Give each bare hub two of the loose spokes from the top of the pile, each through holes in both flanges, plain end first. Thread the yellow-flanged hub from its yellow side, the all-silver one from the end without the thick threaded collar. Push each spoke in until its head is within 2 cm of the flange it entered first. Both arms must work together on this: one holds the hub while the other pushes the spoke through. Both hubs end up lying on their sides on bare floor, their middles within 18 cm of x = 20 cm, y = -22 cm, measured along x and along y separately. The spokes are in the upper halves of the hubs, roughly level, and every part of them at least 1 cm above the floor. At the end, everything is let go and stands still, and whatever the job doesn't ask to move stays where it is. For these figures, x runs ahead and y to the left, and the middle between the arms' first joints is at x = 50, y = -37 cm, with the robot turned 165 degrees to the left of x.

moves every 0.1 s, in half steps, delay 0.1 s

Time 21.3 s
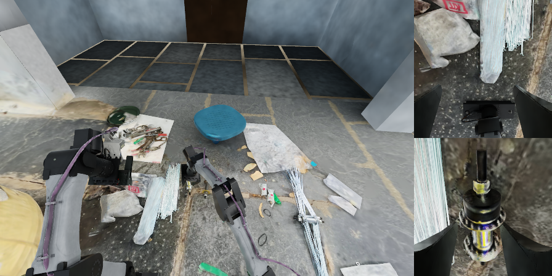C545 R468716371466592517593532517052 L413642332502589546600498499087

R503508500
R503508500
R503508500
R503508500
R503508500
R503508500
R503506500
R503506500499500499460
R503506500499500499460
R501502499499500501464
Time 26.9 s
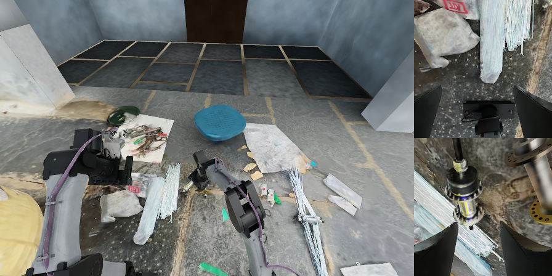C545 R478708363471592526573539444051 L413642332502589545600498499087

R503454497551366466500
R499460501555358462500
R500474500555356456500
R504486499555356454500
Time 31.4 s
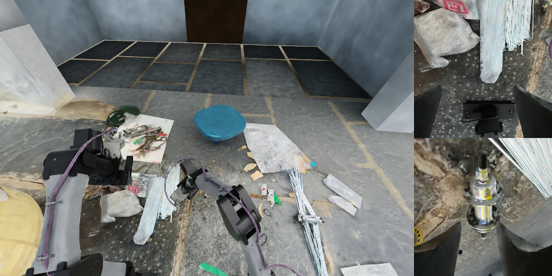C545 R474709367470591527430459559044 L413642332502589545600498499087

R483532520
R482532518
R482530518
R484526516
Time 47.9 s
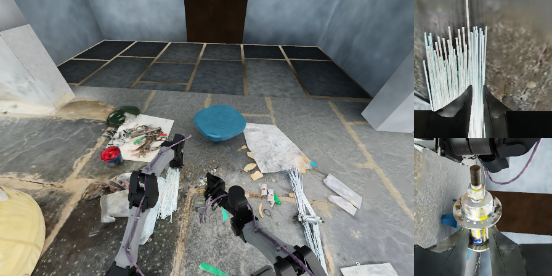C545 R495664351427511568493401509023 L450714393494595530600504508012

L490480504
L490480504
L490480504
L492480503
L492480503
L492480503
L492480503
L492480503
L493480504
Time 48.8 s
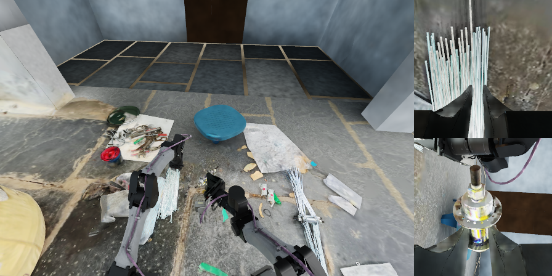C545 R495664351427511568493401509023 L450714393493595530600505509013

L496478504
L497478503
L499478504
L499478504
L499478504
L499478504
L499478504
L499478504
L499478504
L499478504
L499478504
L499478504
L499478504
L499478504
L499480504
L499484504
L499488504
L500488503
L499486504
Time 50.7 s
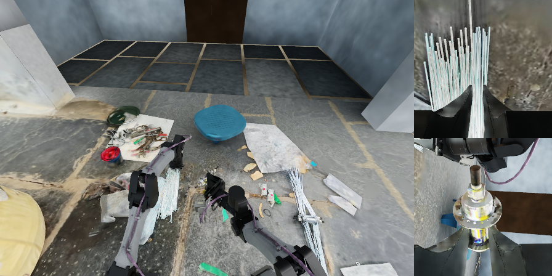C545 R495664351427511568493401509023 L450715393493595530599505509013

L499482504
L499482504
L499482504
L500482503
L499482504
L499482504
L499484504
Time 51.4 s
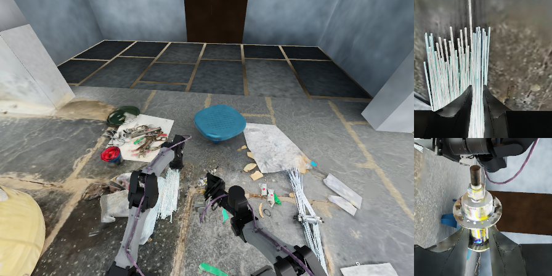C545 R495664351427511568493401509023 L450715393493595530600505509013

L500484503
L499484504
L499484504
L499484504
L499484504
L500484503
L500484503
L499484504
L499484504
L500486503
L500486503
L499484504
L500484503
L499484504
L499484504
L499484504
L499484504
L499488504
L499492504
L499492504
L499490501
L499488501
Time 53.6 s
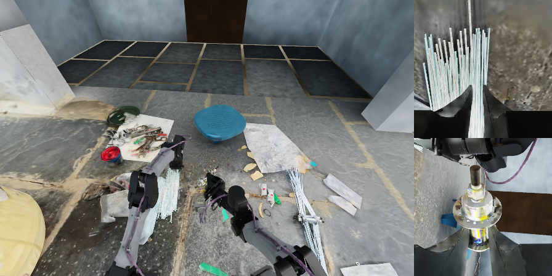C545 R495664351427511568493401509023 L450715393493595531600505509013

L499488501
L499488501
L499486501
L499484504
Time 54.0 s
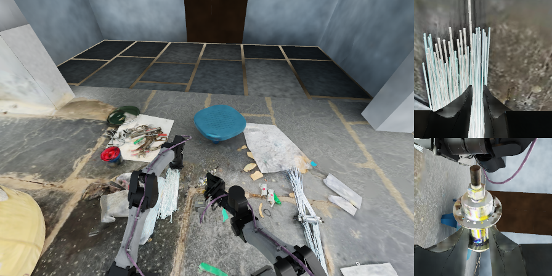C545 R495664351427511568493401509023 L450716393493595530600505509013

L499484504
L499484504
L499484504
L499484504
L499484504
L499486504
L500490503
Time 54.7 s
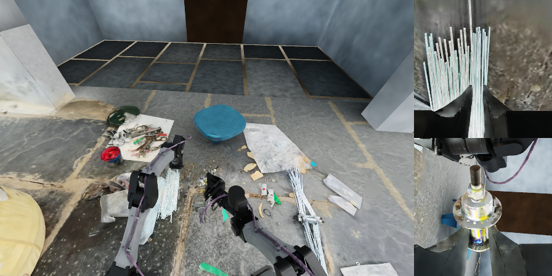C545 R495664351427511568493401509023 L450715393493595531600505509013

L499494501
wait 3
L499504501
L499506501
L499508501
L497510500
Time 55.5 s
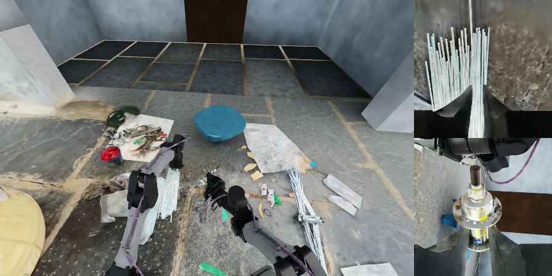C545 R495664351427511568493401509023 L450714394493594532600504509013

L499510499
L497510497
L497508497
L497508497
L497510497
L497508497
L497508497
L497508497
L497508497
L497508497
L499506499
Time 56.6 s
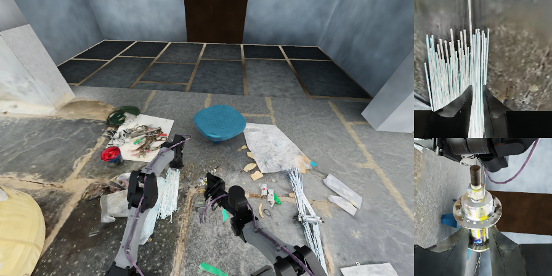C545 R495664351427511568493401509023 L450714394493594532600504509013

L499506499
L499506499
L499506499
L499506499
L499506499
L499506499
L499506499
L499506499
L499506499
L499506499
L499506499
L499506499
L499506499
L499506499
L499508499
L499510499
L499512499
L497514497
L497512497
L497508497
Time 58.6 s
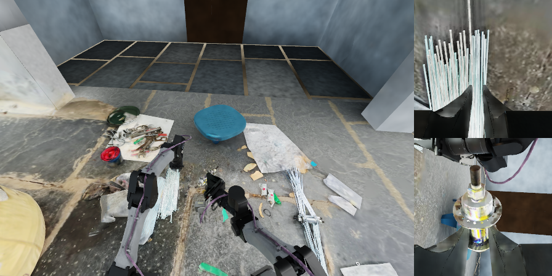C545 R495664351427511568493401509023 L450715394493594532600504509013

L499506499
L499506499
L499506499
L499506499
L499506499
L499506499
L499506499
L499506499
L499506499
L499504499
L499504499
L499504499
L499504499
L499504499
L499504499
L499504499
L499504499
L499504499
L499504499
L499504499
L499504499
L499504499
L499504499
L499508499
L499510499
L499510499
L499510499
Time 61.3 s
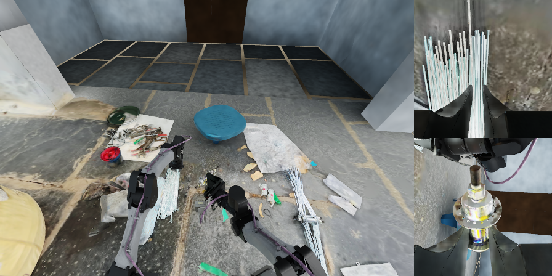C545 R495664351427511568493401509023 L450716394493594533600504509013

L497510497
L500510497
L499510496
L499510496
L499510496
L500510497
L499510496
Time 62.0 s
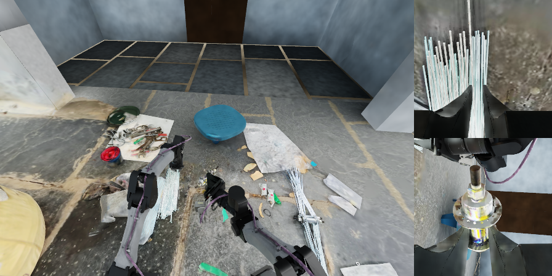C545 R495664351427511568493401509023 L450716394493594533600504509013

L500510497
L500510497
L500510497
L500510497
L500510497
L500510497
L500510497
L500510497
L500510497
L500510497
L499510496
L500510497
L500510497
L500510497
L500510497
L500508497
L500510497499498501487
L500508497499498501487
L500508497
L500508497
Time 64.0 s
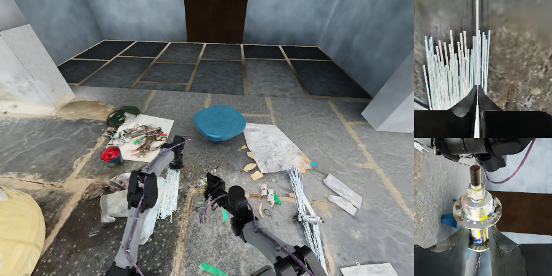C545 R495664351427511568493401509023 L450716394493594533600504509001

L500508497
L500508497
L500508497
L500508497
L500508497
L500508497
L500508497
L500508497
L500508497
L500508497
L500508497
L500508497
L500468497
L500428497
L504390487501506499500
L513366493513510496500
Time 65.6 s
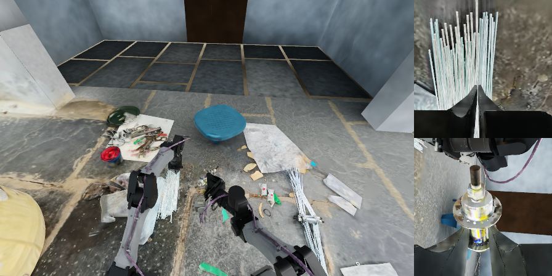C545 R495664351427511568493401509023 L449712390491596527599507509001

L514362460511518494500
L519342445517526492500
L520364460517522492500
L527382448513528490500
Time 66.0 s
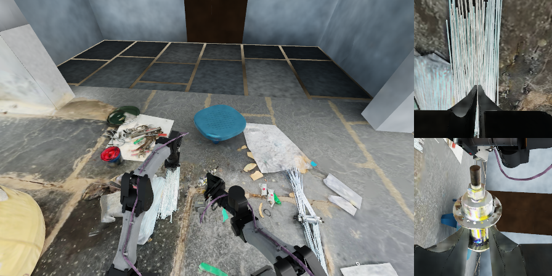C545 R495664351427511568493401509023 L447698383492596527600508504001

L533408422504534493500
L536412394500540492500
L540396390504542490500
L540396401509540489500
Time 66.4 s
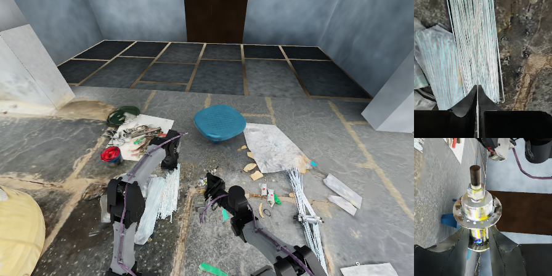C545 R495664351427511568493401509023 L448687371496596528599507492001

L538410411507538490500
L536430417504536490500
L536442417503534492500
L537444415503534492500
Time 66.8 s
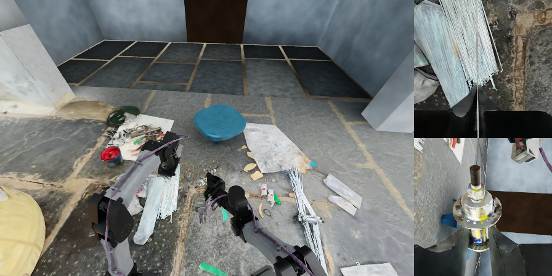C545 R495664351427511568493401509023 L451676356502596529597505476001

L538440414503534492500
L538442414504534490500
L538446414503534489500
L537450412501534490500
